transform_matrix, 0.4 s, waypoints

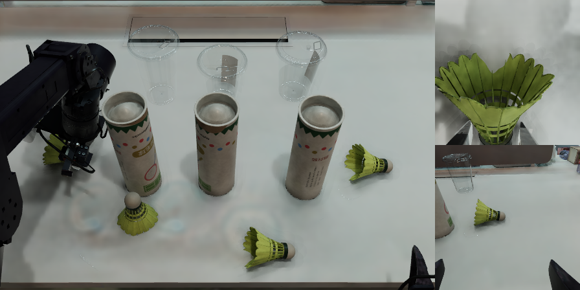R 241 -299 116, 98 2 -21, 1 -100 -5, 87. L 475 274 16, 4 27 -96, 99 -11 1, 41. Camera -4 9 702, 59 1 -81, 1 -100 -1
right matrix: 0.213 0.005 0.977 0.241 -0.045 -0.999 0.015 -0.299 0.976 -0.047 -0.212 0.116; gripper: 0.087
left matrix: 0.104 0.994 0.037 0.475 0.956 -0.111 0.270 0.274 0.273 0.007 -0.962 0.016; gripper: 0.041

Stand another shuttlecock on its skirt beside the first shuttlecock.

right matrix: 0.327 0.160 0.931 0.252 0.002 -0.986 0.168 -0.260 0.945 -0.053 -0.323 0.131
left matrix: 0.128 0.991 0.042 0.472 0.958 -0.135 0.255 0.274 0.258 0.008 -0.966 0.024; gripper: 0.000
